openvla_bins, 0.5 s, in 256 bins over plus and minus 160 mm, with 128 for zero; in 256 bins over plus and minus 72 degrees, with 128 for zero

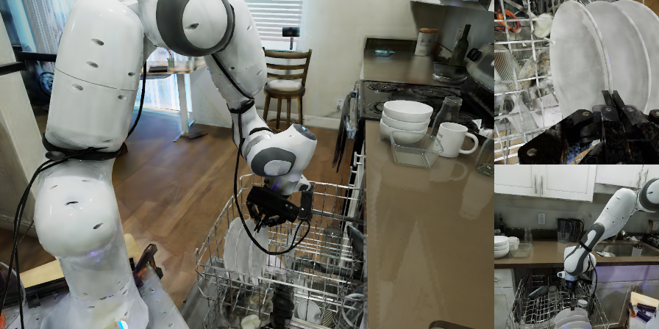R 33 190 954, -32 79 52, -89 -44 11, 5. Camera 493, 1 -88 -48

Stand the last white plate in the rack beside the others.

128 128 128 128 128 128 1
